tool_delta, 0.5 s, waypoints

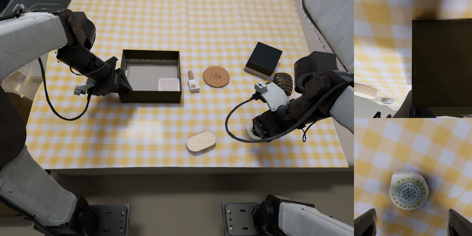R 253 481 191, -6 99 15, 89 -1 45, 69. L -143 467 297, 53 84 -3, -4 6 100, 2. Camera 551, 0 91 41, 100 0 0

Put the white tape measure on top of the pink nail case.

R497495556506502499501 L500500500500500500498
